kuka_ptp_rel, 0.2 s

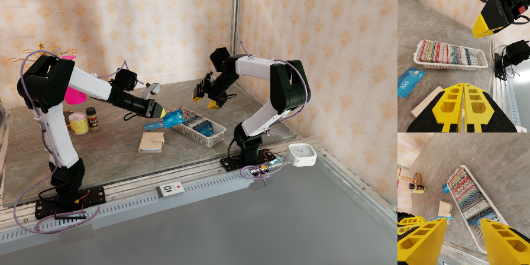R joints 10 51 41 -44 -17 32, 229 -214 144, 50 38 -78, -14 -85 -51, 57. L joints -42 87 48 1 33 1, 217 -47 133, 7 -85 -52, -91 -27 32, 0. Camera -795 183 694, 79 -29 -53, -35 -94 0

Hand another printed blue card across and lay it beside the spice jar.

R: PTP_REL {A1 -0.42, A2 -0.02, A3 -0.11, A4 0.07, A5 -0.49, A6 -12.85}
R: GRIP(48.3)
L: PTP_REL {A1 3.63, A2 1.20, A3 2.22, A4 -5.15, A5 3.70, A6 7.33}
L: GRIP(0.0)
